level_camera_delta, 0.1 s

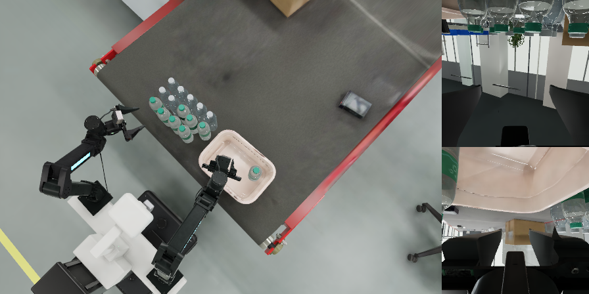R 26 1257 235, 31 51 80, -93 1 36, 44. L -354 1219 415, 93 6 35, -36 2 93, 83. Camera 1488, 0 97 23, 100 0 0

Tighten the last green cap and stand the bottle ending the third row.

R530498478501509500501 L500500500500500500501
